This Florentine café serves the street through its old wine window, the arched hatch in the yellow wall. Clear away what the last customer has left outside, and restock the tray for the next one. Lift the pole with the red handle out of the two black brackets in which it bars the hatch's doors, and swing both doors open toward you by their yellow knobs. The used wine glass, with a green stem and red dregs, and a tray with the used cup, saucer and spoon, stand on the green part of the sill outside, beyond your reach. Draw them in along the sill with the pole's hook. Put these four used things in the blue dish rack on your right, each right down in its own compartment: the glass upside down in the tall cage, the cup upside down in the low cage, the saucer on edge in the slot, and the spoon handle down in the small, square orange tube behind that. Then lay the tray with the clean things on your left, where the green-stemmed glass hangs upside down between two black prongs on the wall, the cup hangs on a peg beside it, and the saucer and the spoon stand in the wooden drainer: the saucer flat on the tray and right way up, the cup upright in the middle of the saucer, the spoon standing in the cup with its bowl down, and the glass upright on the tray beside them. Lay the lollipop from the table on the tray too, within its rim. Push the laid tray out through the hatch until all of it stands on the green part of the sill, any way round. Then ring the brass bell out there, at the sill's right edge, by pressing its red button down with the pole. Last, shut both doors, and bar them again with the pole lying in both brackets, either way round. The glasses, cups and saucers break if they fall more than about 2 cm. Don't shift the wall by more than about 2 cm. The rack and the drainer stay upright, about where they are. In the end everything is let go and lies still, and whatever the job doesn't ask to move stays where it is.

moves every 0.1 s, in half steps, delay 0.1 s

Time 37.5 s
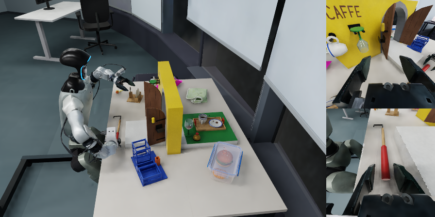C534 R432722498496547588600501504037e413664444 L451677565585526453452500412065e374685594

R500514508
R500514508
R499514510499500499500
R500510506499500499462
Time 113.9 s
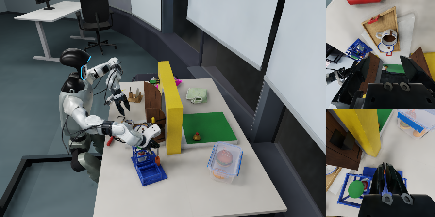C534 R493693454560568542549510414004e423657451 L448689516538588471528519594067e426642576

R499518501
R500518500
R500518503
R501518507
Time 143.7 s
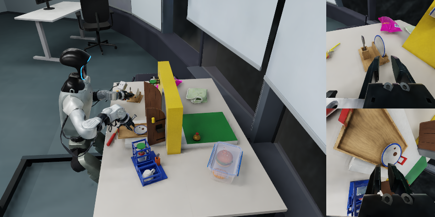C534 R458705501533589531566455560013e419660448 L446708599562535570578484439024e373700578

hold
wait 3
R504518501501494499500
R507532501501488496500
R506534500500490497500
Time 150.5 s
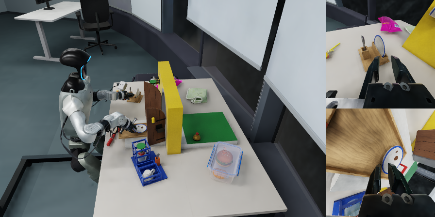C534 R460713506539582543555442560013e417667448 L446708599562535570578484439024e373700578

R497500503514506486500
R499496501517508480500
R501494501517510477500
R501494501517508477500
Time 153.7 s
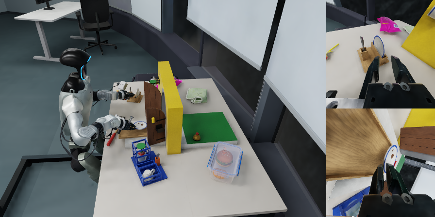C534 R460708507556565551547424545006e412668445 L448708600565535567575483436024e373700579

L514508520491512497500
L513506515494506497500
L510508515
L509506514
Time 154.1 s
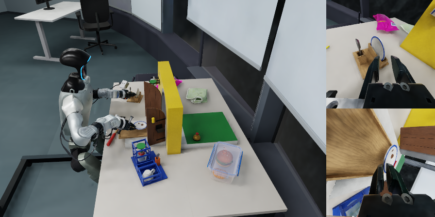C534 R460708507556565551547424545006e412668445 L450710602569537562571480433024e372698581

L511504514
L511502514
L511504514
L507502510499500499476
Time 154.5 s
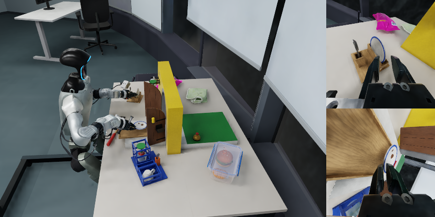C534 R460708507556565551547424545006e412668445 L452711604569537562571480433024e373698581

L503500506499500499476
L501496504499500499488
L501496504500500500495
L501496504500500500495
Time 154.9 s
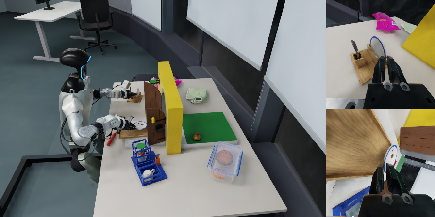C534 R460708507556565551547424545006e412668445 L452711604569538562571480433005e374698582

L500498503500500500495
L501498501
hold
hold
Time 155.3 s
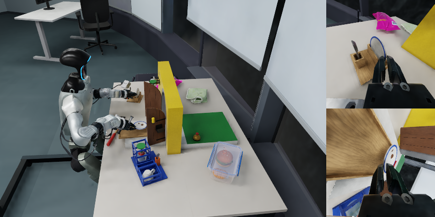C534 R460708507556565551547424545006e412667445 L452711604569538561571480433005e374698582

hold
R499474490499504504495 L501488501
R496448479499510507495 L501476501
R495440468496520518495 L500454500
R497450463496528527495 L500440497
R497462458495532531495 L497442489508506494495
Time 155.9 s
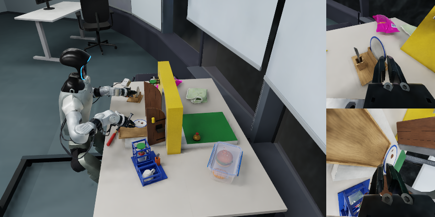C534 R460698502556571544557429542006e411661443 L452705605569538562571480433005e374696584

R493468451495534534495 L496454482518512493495
R485474449495532537495 L491470475527518490495
R483476449496532538495 L491474472537524488495
R480478449498530540495 L491480469538526487495
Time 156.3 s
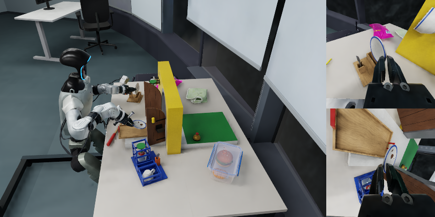C534 R458693494547583531576444533005e411656443 L451700601576528559563486424005e371694585

R480478449500530540495 L494478466541526484495
R480476449505530538495 L494478463539526483495
R483472452509530540495 L494478463539526483495
R490468453514530537495 L493484462539526486495
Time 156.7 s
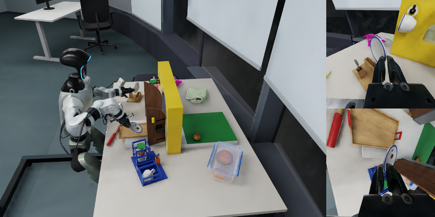C534 R455689485532591525591463518005e409651442 L450697596586509550550500414005e365693585

R497464455520530534495 L493484456539526486495
R507460450526530528495 L491486449539526486495
R514460449531530525495 L492490442539526486495
R525460443534530517495 L492494434541526487495
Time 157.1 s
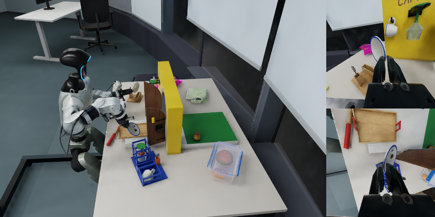C534 R455683477521592532598479497005e406648442 L449694588593492537538516409005e361691584

R532462439535532512495 L494496427539526488495
R535468430534534505495 L494500415541526490495
R536476426534536503495 L494502410539526488495
R522486449521524501495 L494502435527516493495
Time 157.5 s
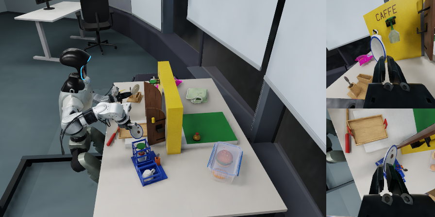C534 R461678466523586545596487475005e405648441 L449693576596478519526536410005e362692583

R522490455518522498495 L495504434523514494495
R521500453518522501495 L497506426525514494495
R521502450518524501495 L498506422525516494495
R519508452518526504495 L498510419527516496495e505522474
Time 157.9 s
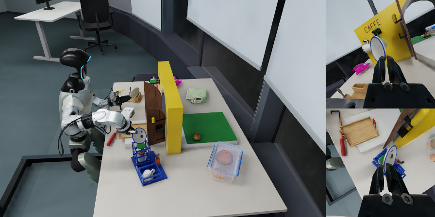C534 R465678458531581549591490460005e406649441 L449693564596472507520548415005e364695581

R517516452517528506495 L499510415527516496495e507524470
R517520455517526506495e511506503 L498510417525514497495
R514530460518528510495e514508506 L501512414531518500495
R514542469523530517495 L501512411535520504495
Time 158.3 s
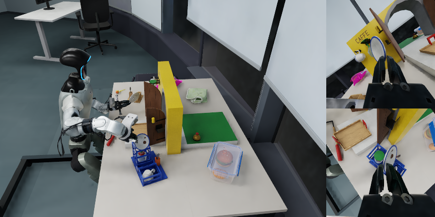C534 R468680451536578552585497447005e408652442 L450694551595470494515561422005e366698578

R508534480519522515495 L499510432527516504495
R507540496520520520495 L498508436526516505495
R504548504520522525495 L501502434528520505495
R504570510520520525495 L504502428535522510495
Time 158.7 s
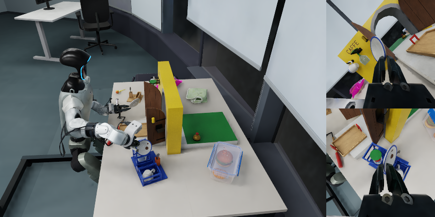C534 R470687451535574557576513437005e411655443 L451696540595476479505575434005e369700577

R501580507516516521495 L504502433535522512495
R499558501507510513495 L500502458523514508495
R497528500503504506495 L501500462521514510495
R496506501 L502502460527516512495
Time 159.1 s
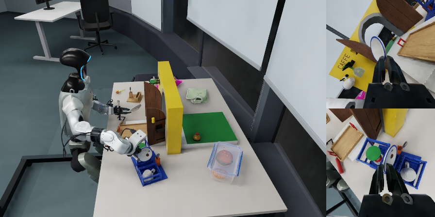C534 R470697451533574558570522432005e414659444 L453698532593488466493586449005e373701577

R496504501 L504500456534520517495
R496502501 L502502460536520518495
R497502503 L504502465534520520495
L504502467534518520495
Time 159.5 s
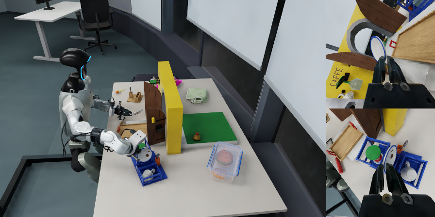C534 R470697451533574559570522432005e414659444 L455699526589507454478593471005e379701578

Re501488501 L504502473536518521495
Re501488501 L504504476536516521495
L504504476534516522495
L505506477534516522495
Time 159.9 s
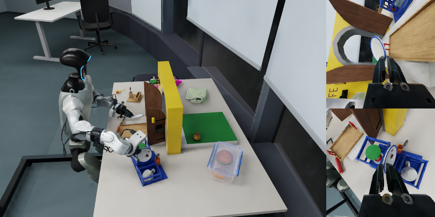C534 R470698451533574559570523432005e414658444 L456700522581529449464593496005e389700578

L505504477534518522495
L504506479534518522495
L505510480534516522495
L507516482536516524495
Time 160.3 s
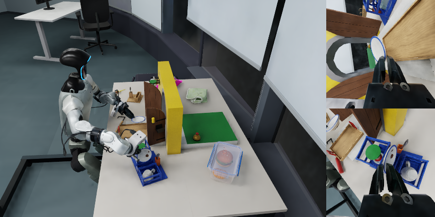C534 R470698451533574559570523432005e414658444 L458700519570550449454586520005e401698577

L504520484527512518495
L500526489517508514495
L500526492510506510495
L501518490507506504495
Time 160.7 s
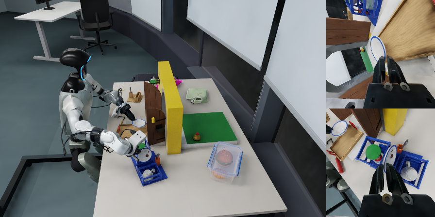C534 R470698451533574559570523432005e414658444 L458704518562563454447578534005e408695575

L503514489506506503495
L503514489506504503495
L504508490504504501495
L503504491
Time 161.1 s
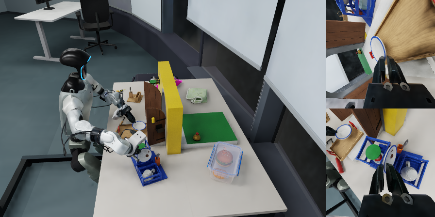C534 R470698451533574559570523432005e414658444 L459707517560566455446575539005e409695575

L501498493
L501496493
L501496493
L501494493
L501496496
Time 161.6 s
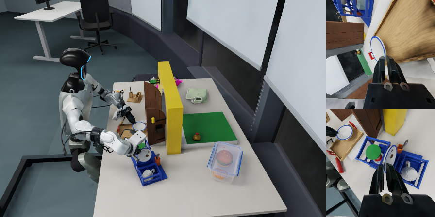C534 R470698451533574559570523432005e414658444 L459708517560567455447575540005e409695574

L501496496
hold
hold
hold
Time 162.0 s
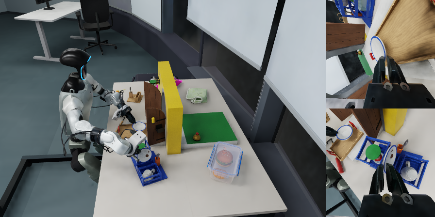C534 R470698451533574559570523432005e415658445 L459707516560566455447575540005e409695574

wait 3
R503504494504502501495
R504506490509502506495
R506510489509502506495
R500514486500504506495
R496514484496504504495
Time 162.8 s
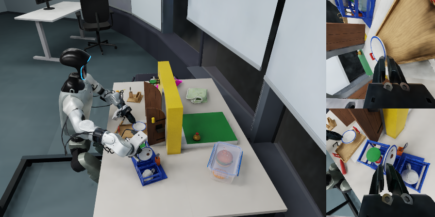C534 R471697452532570564570529435005e417659447 L459707516560566455447575540005e409695574

R496512487493504504495
R497512489494504503495
R498512487494504503495
R498510487494504503495
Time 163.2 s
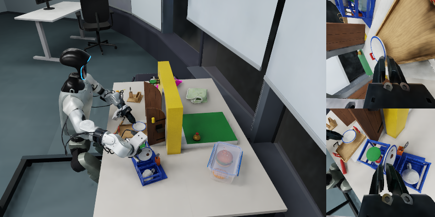C534 R471697452531570564570529435005e418659447 L459707516560566455447575539005e409695574

R498508487494504503495
R500504494
hold
hold
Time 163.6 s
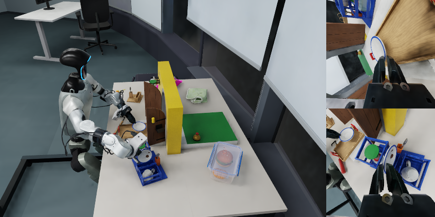C534 R471698450531572562569528433005e418660447 L459707516560566455447575539005e409695574

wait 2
R501506499
R500512497
R500512497
R500516500500500500495
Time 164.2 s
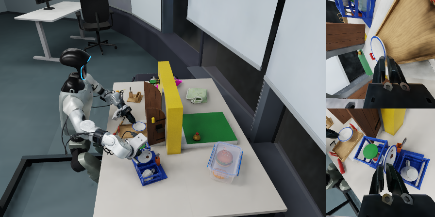C534 R471699450532572562568528432005e418660447 L459707516560566455447575539005e409695574

R501518501
R501516501499502501495
R501516499
R500516494
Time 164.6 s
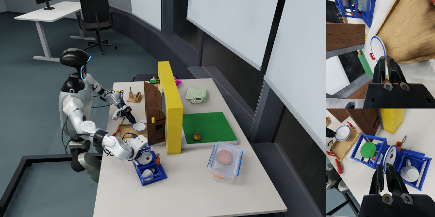C534 R471702450532572561568528432005e418661448 L459707516560566455447575539005e409695574

R501512493
R500514497
R500516497
R500514500
